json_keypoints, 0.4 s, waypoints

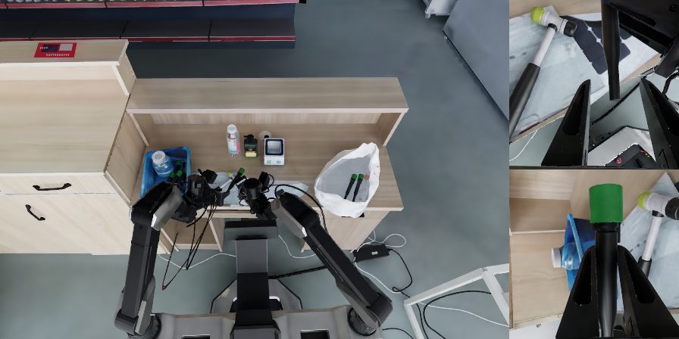R 522 53 126, 85 41 -33, -20 -32 -93, 15. L 453 108 143, 58 -57 -58, -51 -81 28, 37. Camera -114 -12 1153, 55 0 -83, -3 -100 -2
{"right": {"points": [419.9, 3.7, 165.8, 525.2, 59.1, 142.4, 518.1, 47.8, 109.9]}, "left": {"points": [383.1, 176.1, 212.9, 438.5, 84.7, 151.4, 467.7, 131.0, 135.4]}}

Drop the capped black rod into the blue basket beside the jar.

{"right": {"points": [419.9, 3.7, 165.7, 523.7, 56.6, 135.3, 519.6, 50.2, 116.8]}, "left": {"points": [397.6, 162.5, 198.0, 453.5, 72.9, 135.3, 480.4, 115.4, 120.5]}}
